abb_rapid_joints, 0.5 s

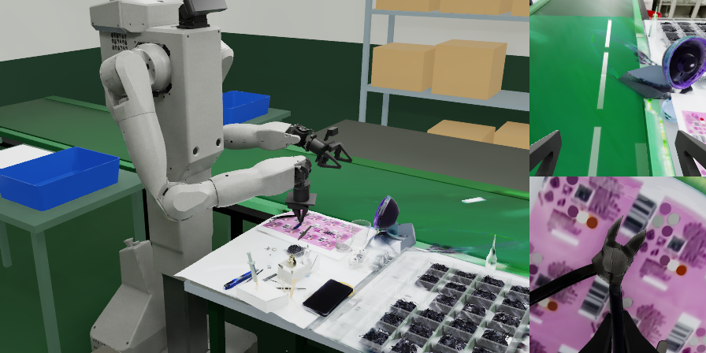R joints -23 -5 59 88 55 -37 87, 386 210 21, -11 22 -97, 92 40 -1, 9. L joints -32 14 26 -123 19 27 15, 428 439 173, 94 0 -35, 0 -100 -2, 89. Camera 1367 -1445 880, -53 77 -34, 82 57 0
T_ROB_R: MoveAbsJ [-23.3,-4.5,59.2,87.8,54.9,-36.5,87.4], vmax, fine, tool0;
T_ROB_R: g_MoveTo 8.7;
T_ROB_L: MoveAbsJ [-32.2,14.1,26.1,-123.0,18.7,26.6,15.3], vmax, fine, tool0;
T_ROB_L: g_MoveTo 89.4;

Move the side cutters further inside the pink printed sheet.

T_ROB_R: MoveAbsJ [-24.1,-4.7,59.7,87.0,53.0,-36.5,86.1], vmax, fine, tool0;
T_ROB_R: g_MoveTo 0.0;
